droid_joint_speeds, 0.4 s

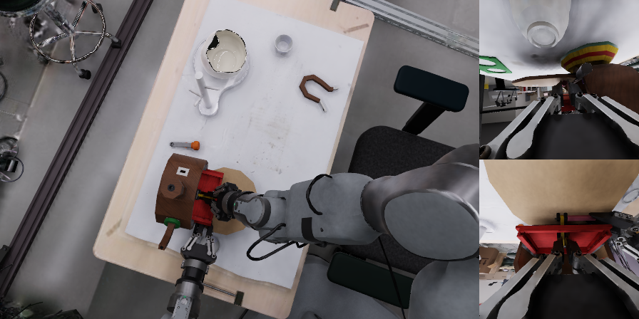R joints 72 58 -145 120 -50 -9 -12, 481 -202 107, 53 25 -81, -42 91 0, 9. L joints -29 -71 106 -104 93 16 20, 441 -160 72, 38 -80 -47, 91 42 3, 9. Camera 399 -233 1037, 8 -11 -99, -78 -62 1

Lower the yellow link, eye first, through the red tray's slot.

[0.22, -0.04, -0.11, 0.13, -0.02, 0.06, 0.03, 0.91, 0.00, 0.00, 0.00, 0.00, 0.00, 0.00, 0.00, 1.00]
